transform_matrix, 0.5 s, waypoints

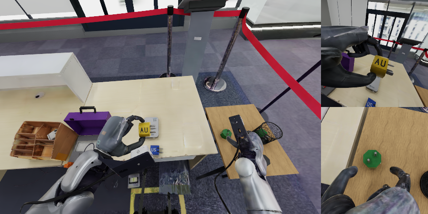R 436 -392 73, 48 12 -87, 26 -96 1, 63, tips 72 72 134, 63 153 132, 38 110 68, 21 117 74, -1 120 70. L 395 35 277, 41 -64 -65, -86 -2 -51, 44, tips 54 -93 137, 44 -153 138, 17 -116 74, -1 -125 83, -22 -128 77. Camera 227 -33 638, 58 1 -82, -3 -100 -3
right matrix: 0.834 0.265 0.485 0.436 0.235 -0.964 0.123 -0.392 0.500 0.011 -0.866 0.073; gripper: 0.063; thumb: 0.072 0.072 0.134; index: 0.063 0.153 0.132; middle: 0.038 0.110 0.068; ring: 0.021 0.117 0.074; little: -0.001 0.120 0.070
left matrix: -0.312 -0.858 0.409 0.395 -0.770 -0.024 -0.637 0.035 0.556 -0.514 -0.653 0.277; gripper: 0.044; thumb: 0.054 -0.093 0.137; index: 0.044 -0.153 0.138; middle: 0.017 -0.116 0.074; ring: -0.001 -0.125 0.083; little: -0.022 -0.128 0.077

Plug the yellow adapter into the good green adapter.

right matrix: 0.835 0.257 0.486 0.436 0.219 -0.966 0.135 -0.389 0.504 -0.006 -0.864 0.072; gripper: 0.067; index: 0.063 0.152 0.132
left matrix: -0.242 -0.861 0.447 0.392 -0.754 -0.123 -0.646 0.035 0.611 -0.493 -0.619 0.278; gripper: 0.030; thumb: 0.054 -0.092 0.137
